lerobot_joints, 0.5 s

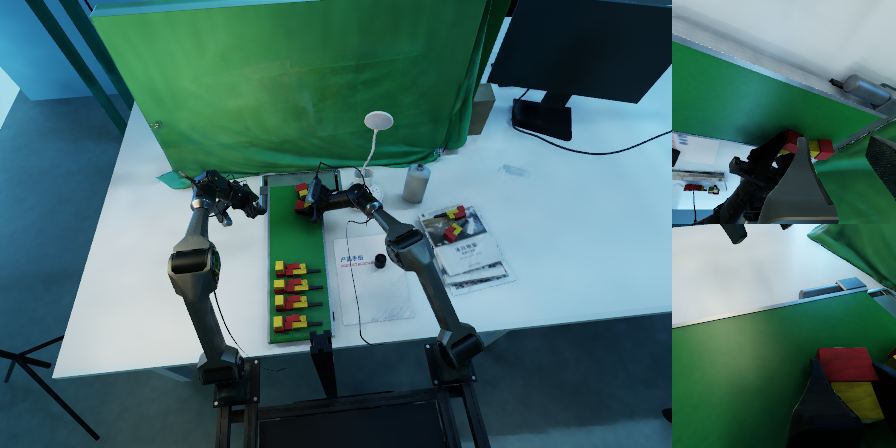R joints 24 150 -124 69 46 -92, 519 94 50, 24 84 -49, 96 -27 -1, 37. L joints -1 119 -106 -27 66 -106, 486 228 123, 24 -43 -87, 89 46 2, 52. Camera -173 15 1040, 53 -3 -85, -8 -100 -2
{"right_j1.pos": 24.3, "right_j2.pos": 150.0, "right_j3.pos": -124.5, "right_j4.pos": 68.9, "right_j5.pos": 46.3, "right_j6.pos": -91.8, "right_grip.pos": 38, "left_j1.pos": -0.8, "left_j2.pos": 119.1, "left_j3.pos": -105.6, "left_j4.pos": -27.1, "left_j5.pos": 65.7, "left_j6.pos": -105.6, "left_grip.pos": 52}

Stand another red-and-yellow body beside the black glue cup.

{"right_j1.pos": 28.2, "right_j2.pos": 137.4, "right_j3.pos": -119.8, "right_j4.pos": 43.9, "right_j5.pos": 46.0, "right_j6.pos": -89.0, "right_grip.pos": 0, "left_j1.pos": -0.8, "left_j2.pos": 119.1, "left_j3.pos": -105.6, "left_j4.pos": -27.1, "left_j5.pos": 65.7, "left_j6.pos": -105.6, "left_grip.pos": 53}
